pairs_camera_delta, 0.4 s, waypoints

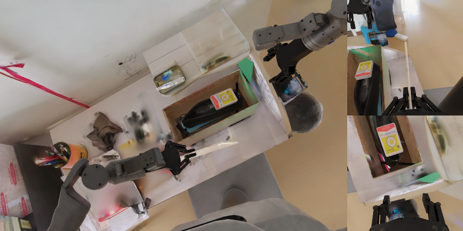R 275 -132 646, -25 28 93, -13 -96 26, 61. L 53 102 625, 94 -19 27, 26 92 -28, 4. Camera 883, -24 -21 -95

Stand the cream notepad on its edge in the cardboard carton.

R: position x=+0 y=+0 z=+0 grip=+1 | L: position x=+13 y=-106 z=-50 rotation rx=-18.0 ry=-3.3 rz=+2.5 grip=-4
